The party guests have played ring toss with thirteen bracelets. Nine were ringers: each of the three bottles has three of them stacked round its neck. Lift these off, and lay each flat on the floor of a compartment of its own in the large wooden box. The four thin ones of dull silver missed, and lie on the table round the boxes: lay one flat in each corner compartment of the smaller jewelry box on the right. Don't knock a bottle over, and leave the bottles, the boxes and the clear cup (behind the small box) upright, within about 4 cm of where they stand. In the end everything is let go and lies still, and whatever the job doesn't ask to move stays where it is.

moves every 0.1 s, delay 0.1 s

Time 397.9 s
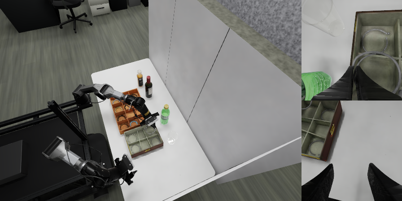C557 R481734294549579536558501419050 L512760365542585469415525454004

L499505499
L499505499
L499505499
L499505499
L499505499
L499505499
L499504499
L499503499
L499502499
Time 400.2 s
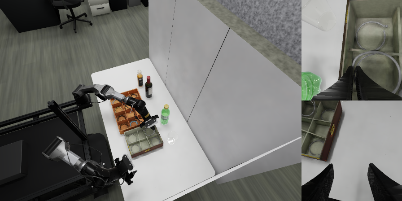C557 R481734294549579536558501419050 L511768365538587469413522456004

L504498504
L504497504
L505496504
L505496504
L505496504
L505496504
L505496504
L505496504
L505496504
L505496504
L505496504
L505496504
L504496504
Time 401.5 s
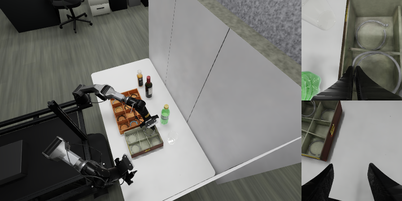C557 R481734294549579536558501419050 L511769365538587469413522456004

L504496503
L504496502
L503496502
L503496502
L503496502
L504496502
L503496502
L503497502
L503497502
L503497502
L503501503
L503505503
L503509503
L502512503
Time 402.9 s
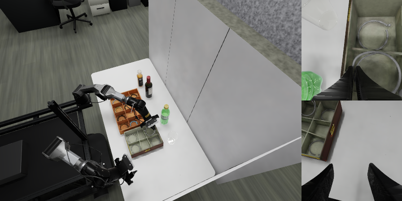C557 R481734294549579536558501419050 L512769365539587469414523455004

L502513503
L502513503
L502514503
L502515503501499501500
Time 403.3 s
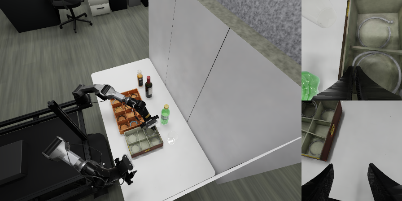C557 R481734294549579536558501419050 L512772366540586469414523455004

L501512503
L501508502
L502502502500499500514
L502501502500499499506
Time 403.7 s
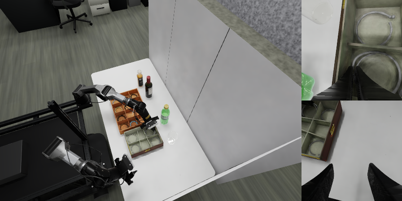C557 R481734294549579536558501419050 L512775366538587469413522455007

L502501502
L501501502
L501500502
L501500502
